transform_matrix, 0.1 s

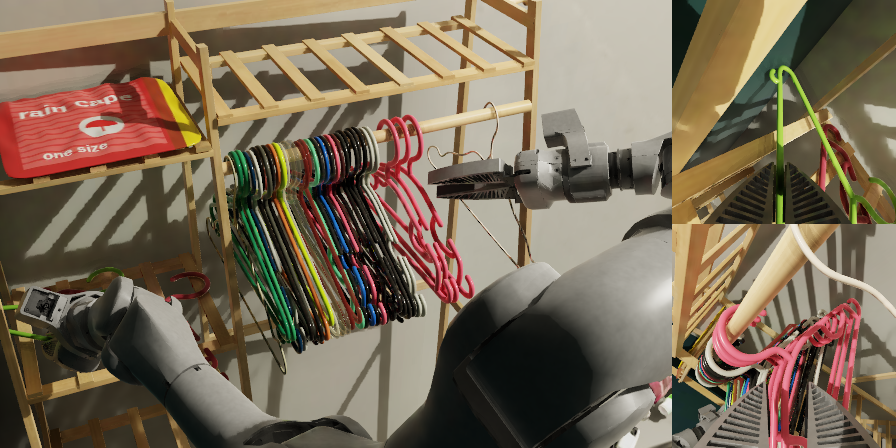R 552 -191 205, 78 58 -26, 18 -60 -78, 37. L 786 350 16, 79 11 -60, 51 -68 53, 8. Camera -220 573 824, 68 -50 -54, -59 -81 0
right matrix: 0.605 0.182 0.775 0.552 -0.557 -0.599 0.575 -0.191 0.569 -0.780 -0.261 0.205; gripper: 0.037
left matrix: 0.351 0.505 0.789 0.786 0.724 -0.680 0.114 0.350 0.594 0.531 -0.604 0.016; gripper: 0.008

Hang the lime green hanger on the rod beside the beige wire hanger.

right matrix: 0.607 0.202 0.769 0.529 -0.565 -0.571 0.596 -0.188 0.559 -0.796 -0.232 0.219; gripper: 0.038
left matrix: 0.361 0.456 0.813 0.770 0.729 -0.682 0.060 0.344 0.582 0.571 -0.579 0.037; gripper: 0.000
